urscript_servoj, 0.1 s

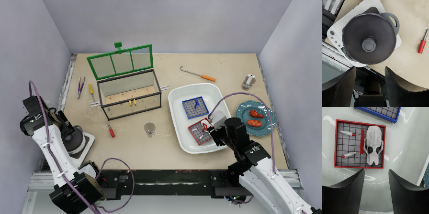R joints 25 30 22 -34 3 -14, 190 -233 101, 70 27 -66, 52 -82 22, 41. L joints 35 58 59 -69 0 -1, 147 411 172, 30 22 -93, 59 -80 0, 48. Camera -150 22 976, 47 0 -88, -1 -100 0
servoj([0.4436, 0.5151, 0.3905, -0.5863, 0.0530, -0.2383]) # right
rq_move(136) # right
servoj([0.6123, 1.0157, 1.0265, -1.2049, -0.0060, -0.0141]) # left
rq_move(115) # left

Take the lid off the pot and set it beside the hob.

servoj([0.4444, 0.5315, 0.3997, -0.5997, 0.0671, -0.2144]) # right
rq_move(132) # right
servoj([0.6212, 1.0699, 1.0254, -1.1759, -0.0013, -0.0013]) # left
rq_move(113) # left
